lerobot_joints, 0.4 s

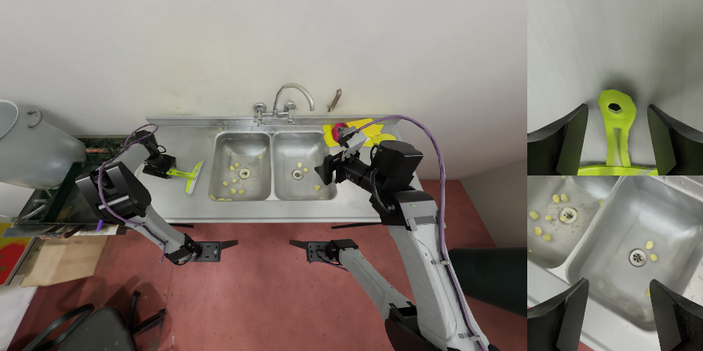R joints 5 58 63 -39 -22 -13, 289 -211 425, 74 44 -51, 50 -86 -1, 63. L joints 24 121 86 -44 -17 -53, 373 484 170, 5 35 -94, 98 -18 -2, 61. Camera 62 -2 883, 38 0 -93, 0 -100 0
{"right_j1.pos": 5.1, "right_j2.pos": 57.9, "right_j3.pos": 63.0, "right_j4.pos": -38.7, "right_j5.pos": -21.6, "right_j6.pos": -13.2, "right_grip.pos": 72, "left_j1.pos": 24.3, "left_j2.pos": 121.2, "left_j3.pos": 86.5, "left_j4.pos": -43.9, "left_j5.pos": -17.3, "left_j6.pos": -53.3, "left_grip.pos": 71}

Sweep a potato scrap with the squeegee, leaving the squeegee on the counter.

{"right_j1.pos": 5.1, "right_j2.pos": 57.9, "right_j3.pos": 63.0, "right_j4.pos": -38.7, "right_j5.pos": -21.6, "right_j6.pos": -13.2, "right_grip.pos": 72, "left_j1.pos": 24.0, "left_j2.pos": 105.0, "left_j3.pos": 79.4, "left_j4.pos": -43.3, "left_j5.pos": -18.0, "left_j6.pos": -53.3, "left_grip.pos": 71}
